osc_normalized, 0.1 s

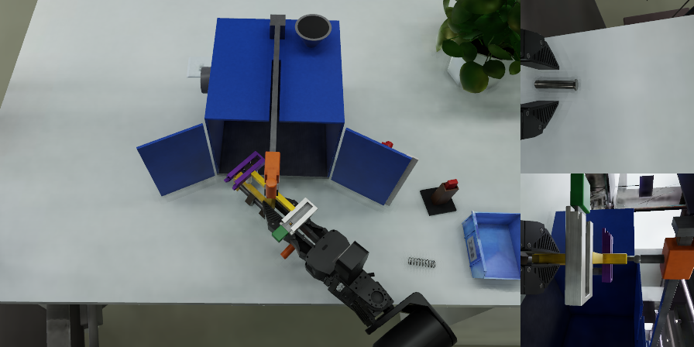R 490 -2 100, 71 71 -5, 71 -71 0, 12. L 401 599 34, 8 -1 -100, -17 -99 0, 40. Camera 159 4 871, 46 2 -89, 1 -100 -1

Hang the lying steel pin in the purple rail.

[0.000, 0.000, 0.000, 0.000, 0.000, 0.000, 1.00, 0.007, 0.002, -0.014, -0.001, -0.007, -0.009, 0.26]
